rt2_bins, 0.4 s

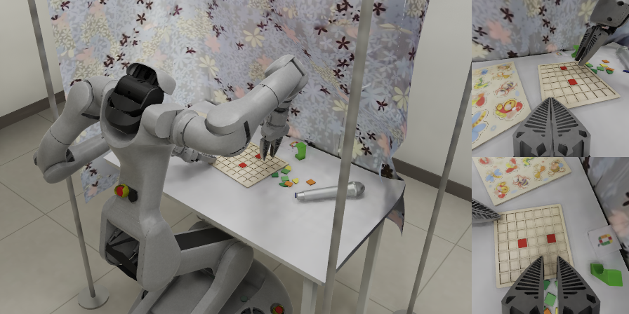R 572 27 47, 7 22 -97, 96 -29 0, 32. L 451 194 19, 75 -25 -61, -32 -95 0, 0. Camera -855 -990 1234, 64 52 -56, 63 -77 0

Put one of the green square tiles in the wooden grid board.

0 113 86 128 126 129 80 184 128 128 128 128 128 128 255
